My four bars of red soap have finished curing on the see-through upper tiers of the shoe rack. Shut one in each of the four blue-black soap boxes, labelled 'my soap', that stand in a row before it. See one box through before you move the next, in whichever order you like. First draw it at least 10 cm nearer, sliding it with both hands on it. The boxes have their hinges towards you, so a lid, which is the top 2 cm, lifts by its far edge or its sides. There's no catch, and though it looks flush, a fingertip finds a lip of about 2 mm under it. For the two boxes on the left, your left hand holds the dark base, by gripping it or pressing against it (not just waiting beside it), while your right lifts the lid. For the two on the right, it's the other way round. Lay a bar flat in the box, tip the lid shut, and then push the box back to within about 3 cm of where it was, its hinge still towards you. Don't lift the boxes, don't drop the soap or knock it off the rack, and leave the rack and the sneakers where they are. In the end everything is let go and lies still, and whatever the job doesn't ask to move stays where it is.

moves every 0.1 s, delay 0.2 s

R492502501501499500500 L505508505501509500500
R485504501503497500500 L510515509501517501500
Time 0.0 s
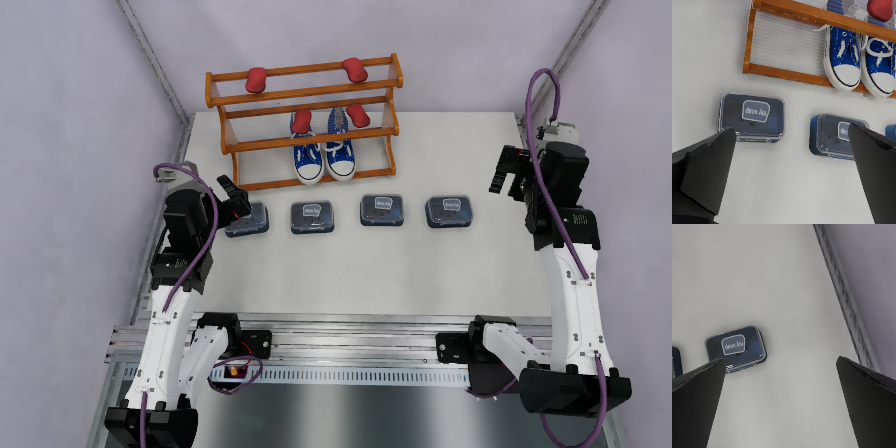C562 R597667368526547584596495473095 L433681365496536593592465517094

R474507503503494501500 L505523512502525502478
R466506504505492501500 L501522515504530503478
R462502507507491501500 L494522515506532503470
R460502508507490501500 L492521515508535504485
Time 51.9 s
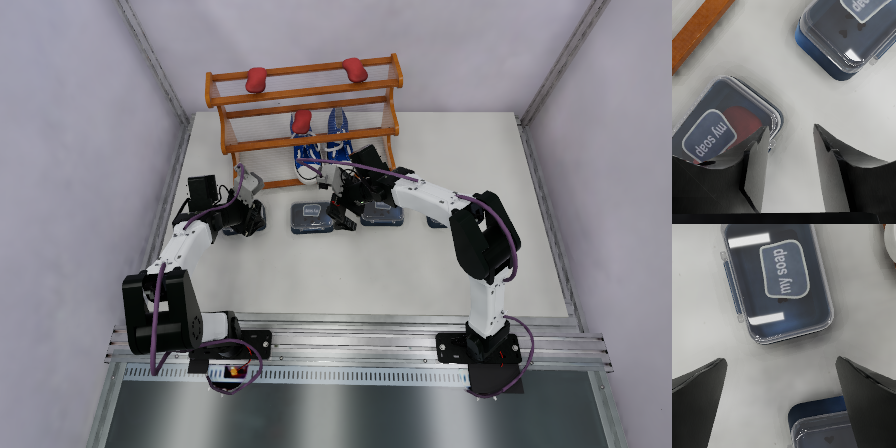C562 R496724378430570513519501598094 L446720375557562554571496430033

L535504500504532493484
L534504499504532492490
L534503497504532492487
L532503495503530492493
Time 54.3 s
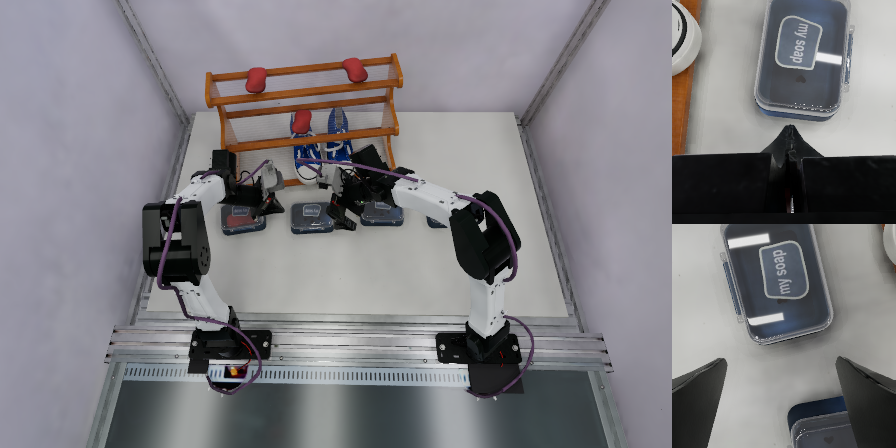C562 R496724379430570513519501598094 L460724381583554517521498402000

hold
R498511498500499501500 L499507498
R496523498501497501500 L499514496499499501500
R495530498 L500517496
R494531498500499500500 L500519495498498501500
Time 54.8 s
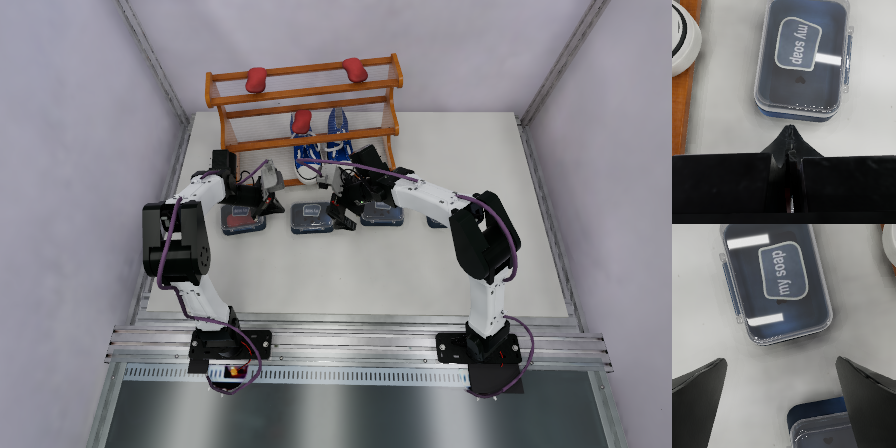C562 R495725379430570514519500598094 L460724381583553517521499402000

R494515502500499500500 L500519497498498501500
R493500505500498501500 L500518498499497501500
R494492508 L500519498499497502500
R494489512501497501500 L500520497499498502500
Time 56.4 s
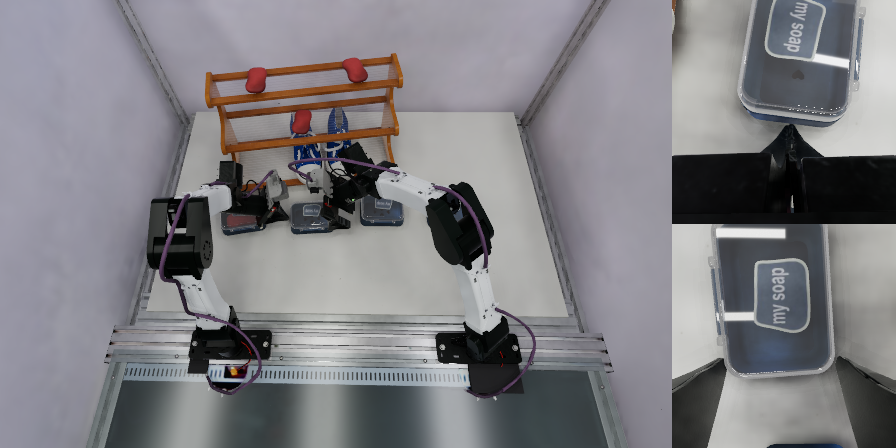C562 R489732383430571500502501600094 L462733381583553518522498402000

R493491497500495501500 L499503500
R494492496500496501500 L499503500
R495492495500497501500 L499503500
R495492495500497501500 L499503500
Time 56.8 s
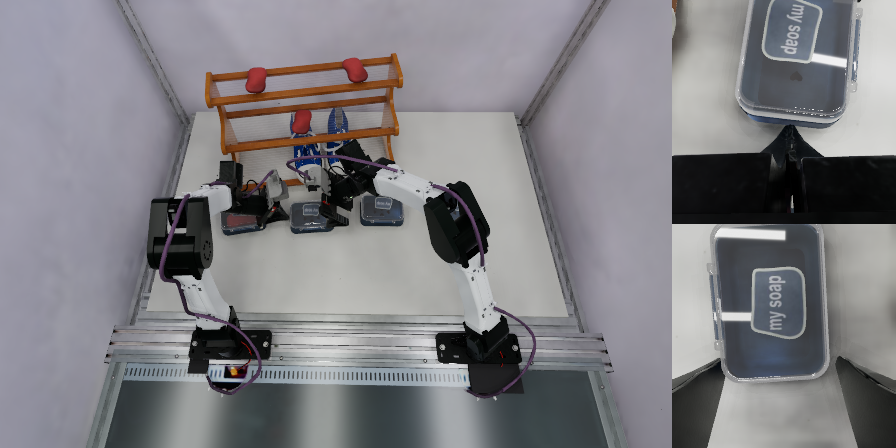C562 R488732383430571499500501600094 L462733381583553518522498402000

R495492495500497501500 L499502500
R495492495500497501500 L499502500
R495493496 L498502500
R497495498 L498502501
R499497499 L498502501
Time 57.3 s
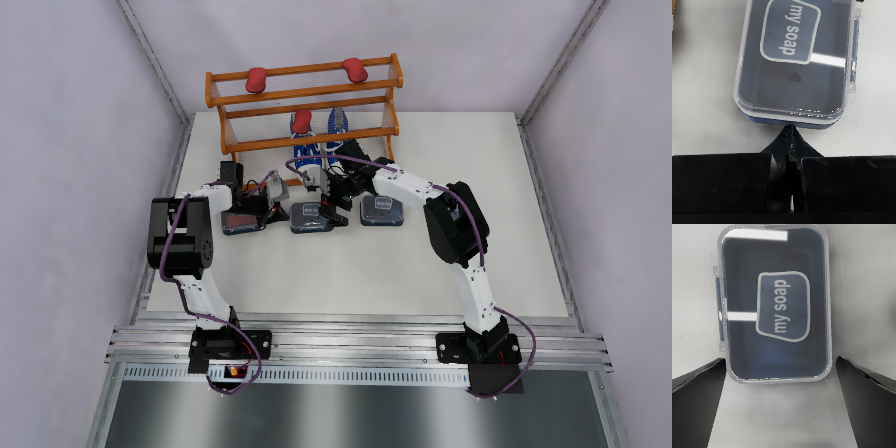C562 R487731382429571498497501600094 L463733380583553517521498402000

L498501501
hold
hold
hold
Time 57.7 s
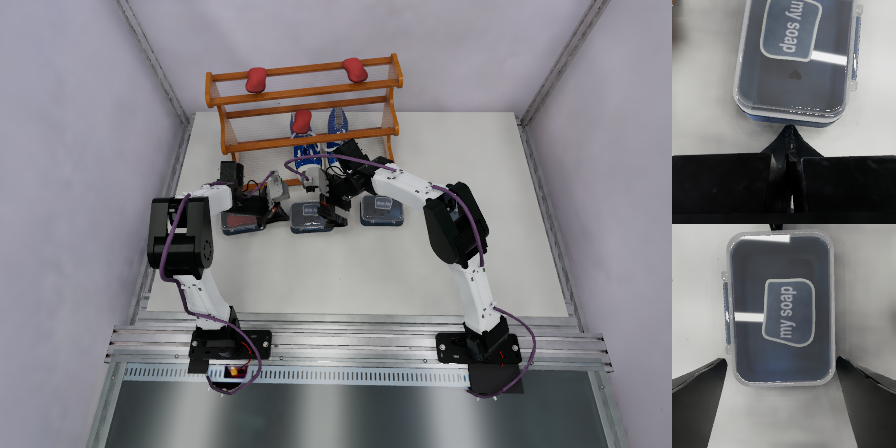C562 R487730382429571497497501600094 L462734380582554517522498402000

hold
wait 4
R501502500500501500476 L503502503
R501504498500501500476 L505505505501500500500
R501504498500501500482 L508505505
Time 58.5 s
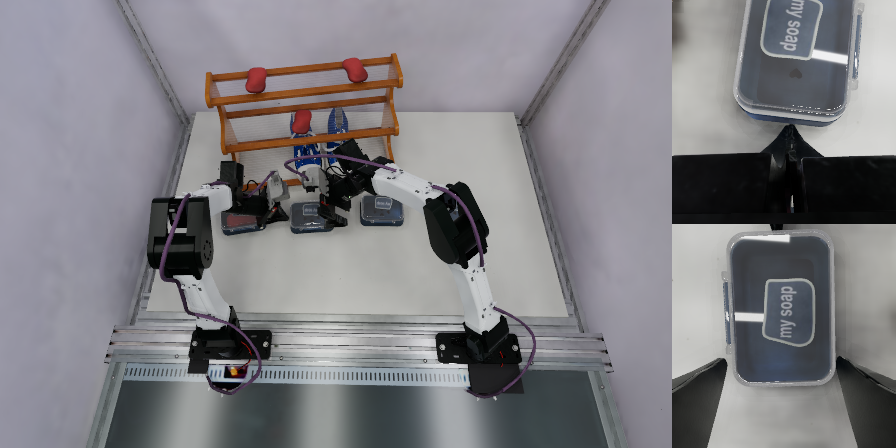C562 R487730382429571497497501600088 L462734380582554517522498402000

R501504497500501500486 L509502505502499501500
R500498497502505501486 L509496496502502500500
R500492497505509502486 L511493486503506499500
R498491490506514502490 L513492473502511497500
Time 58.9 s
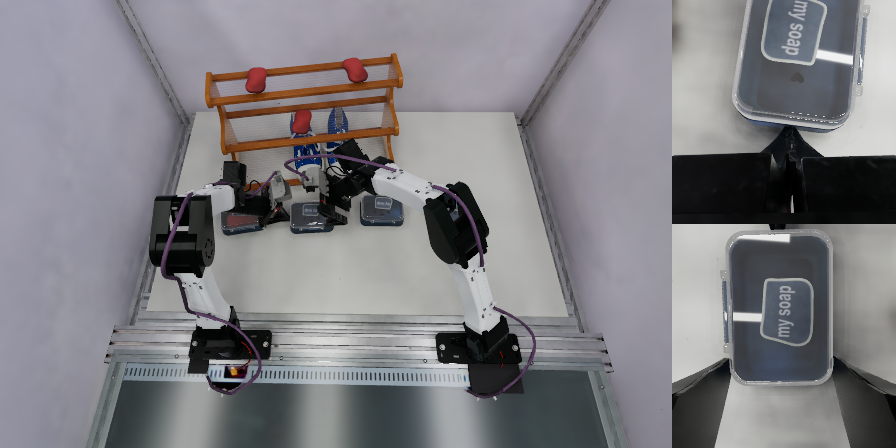C562 R487730382429571497497501600084 L463735381582555517522498402000

R495490483506517503490 L513491461501514496500
R494492473505517503490 L511492453500515495500
R494493468504518504490 L510493448499516495500
R495494465503518504490 L510493447498516494500
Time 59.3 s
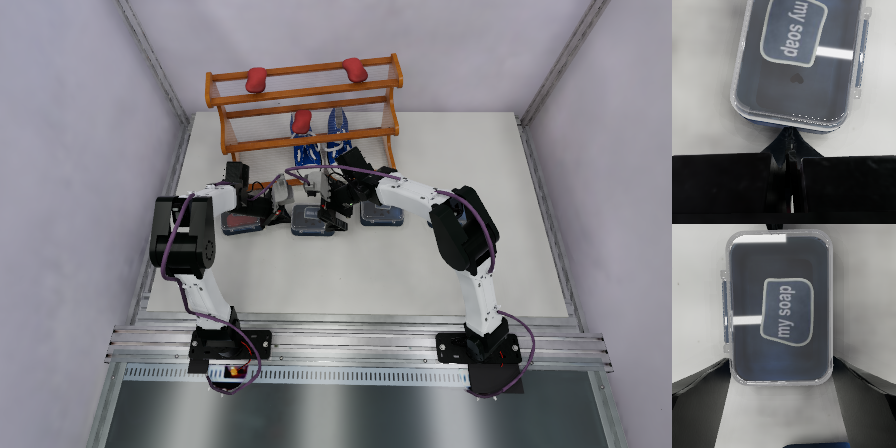C562 R488730376430571507508499600084 L465735377582556512514501401000

R495495464503518504490 L510493447498516494500
R496495464502518504490 L510493447498516494500
R496496464502519504490 L510493446497515494500
R497497466502516504490 L510494450497514495500
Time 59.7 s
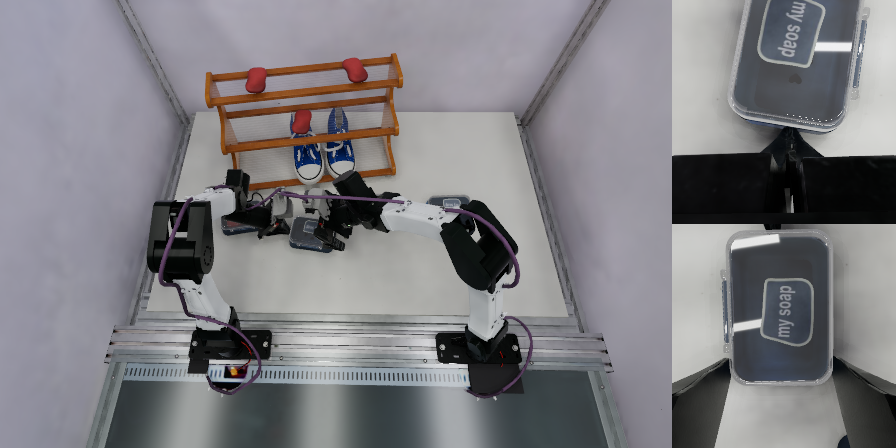C562 R488730363431571516521498598084 L465735367583556501500502400000

R498498468503514503490 L509494454497512495500
R501495482511510500490 L509494464497508495500
R503492493519506497490 L508494472497505495500
R503487501525505495490 L508494479496503495500
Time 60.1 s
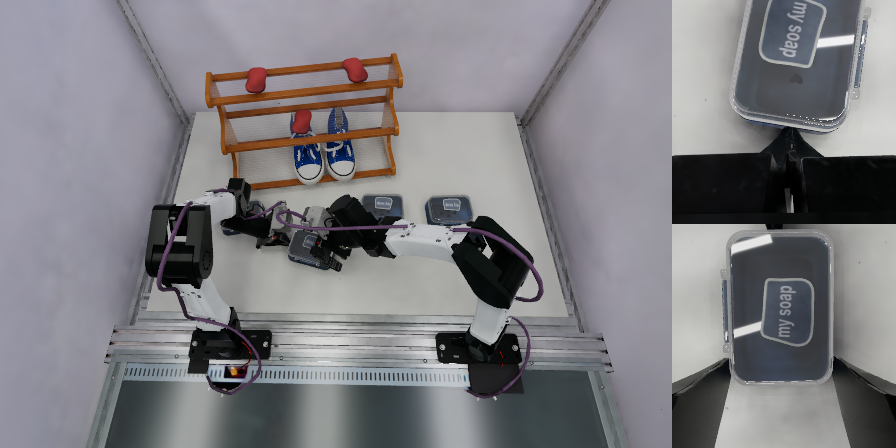C562 R488730351433571524531497595084 L465735358583556492489502401000

R503484505529505494490 L507494482496502495500
R503481506532505493490 L507494483496501495500
R503479506534505494490 L507494484496501495500
R503479506534505494490 L507494485496501495500
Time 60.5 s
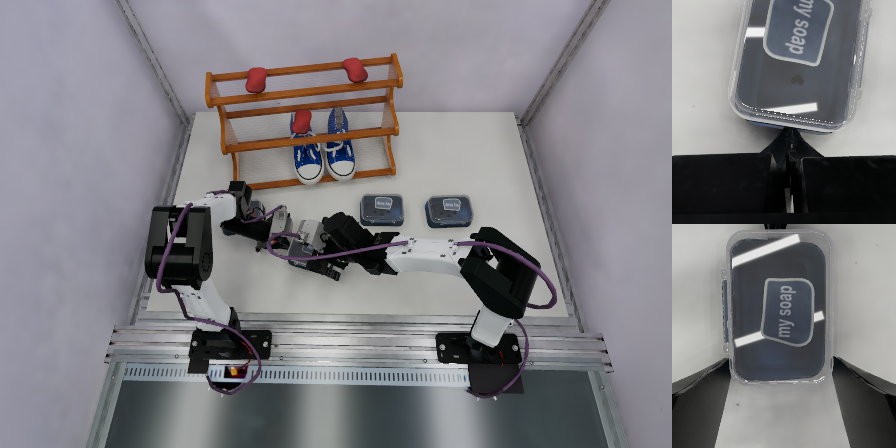C562 R487727349439569539531476592084 L466735357583556491487502401000

R502478506535505495490 L507495487497500496500
R502483506534505494490 L506495491497500496500
R502488505534505493490 L506495492497500496500
R502487505534506494490 L505496495496500496500
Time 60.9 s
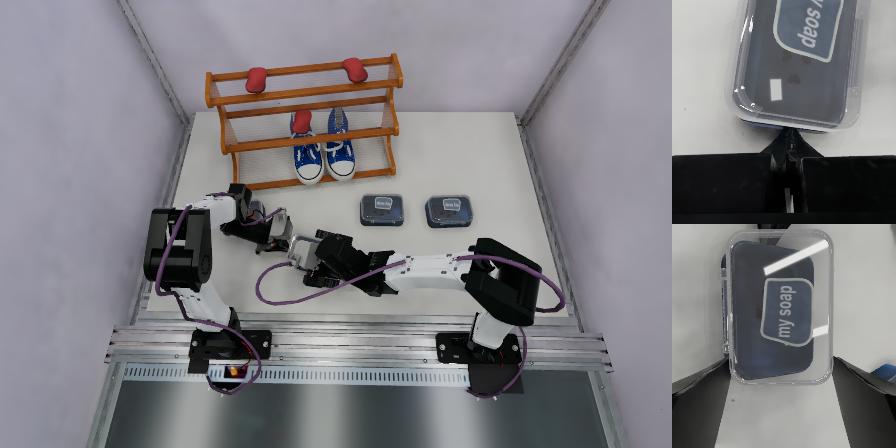C562 R487725346444562555525449582084 L466734354583555490487502401000

R501487504534506495490 L504497497497500497500
R500487503533506496490 L502497499497499497500
R500486502533506497490 L501497501497499498500
R500486500532506497490 L500497502497499498500
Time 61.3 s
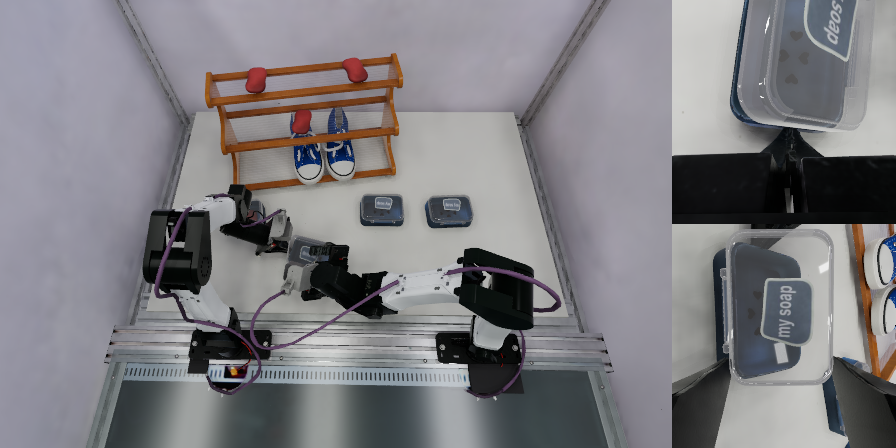C562 R487722343449549570518426565084 L466734354583555490487502401000

R501486499532506498490 L499497504497499498500
R501486498531506498490 L498497505497499498500
R502486497530506499490 L497497507497498498500
R503486496529505500490 L494499507497498498500
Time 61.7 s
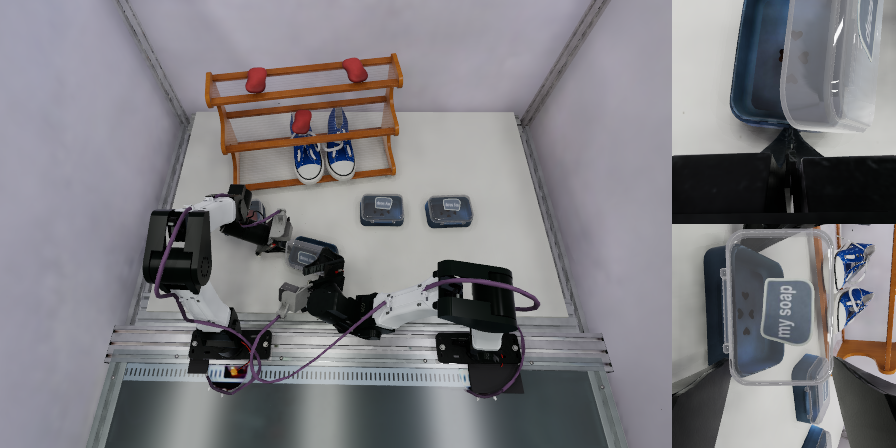C562 R486721340452532582510409541084 L466734354583554490486502401000

R504485493529504500490 L491501508497498499500
R502489494522502501490 L490503508497499499500
R500491495516501502490 L490505508
R499493497510500502490 L490506509500499502500
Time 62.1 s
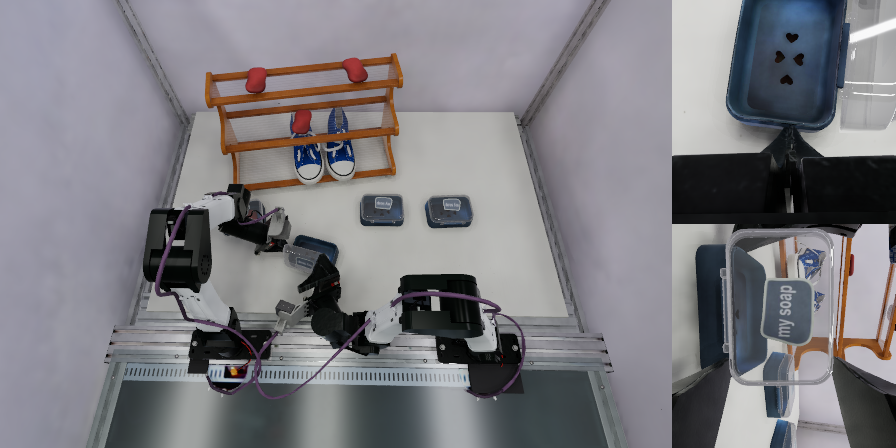C562 R484721337455512588503401516084 L466733354584552488486500401000

R498495497507499502490 L490506509501498502500
R497498497505499502490 L489507510501498503500
R495500496504498502490 L489508510501498503500
R494502495504498502490 L489509509501498503500
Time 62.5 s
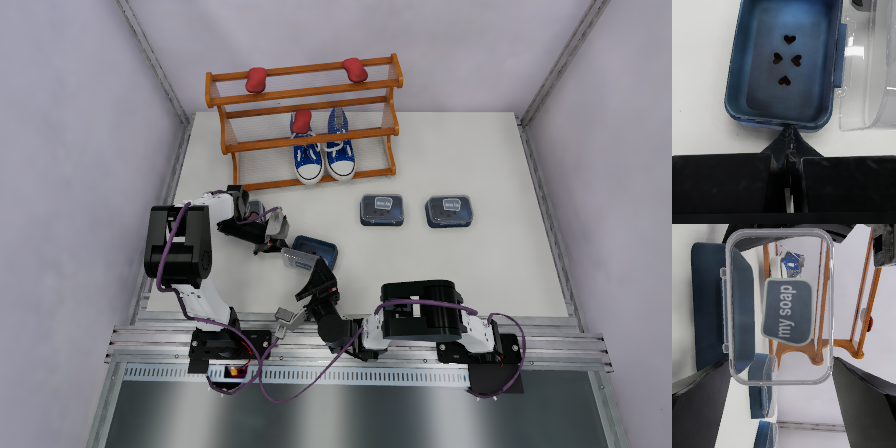C562 R484721336454507589499400507084 L465733353585551487486499401000

R493502495503498502490 L489509509500498503500
R494502496502498502490 L489509509500498504500
R494502496501498502490 L490509508500498504500
R495502496500497503490 L490509509501499504500
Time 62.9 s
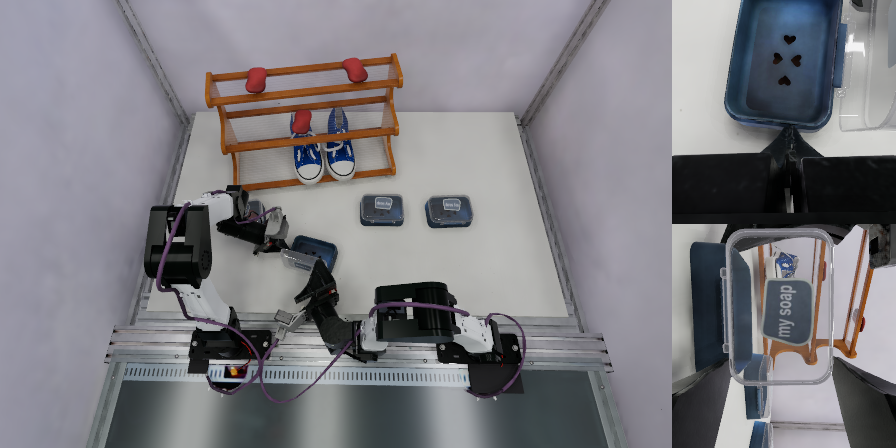C562 R483721336454504589498400504084 L465733353585551488486499401000

R495502496500497503490 L490509509501499504500
R495502497499497503490 L490509509501498504500
R495502497499497503490 L491508509501499504500
R495501497499498502490 L492506509502499504500
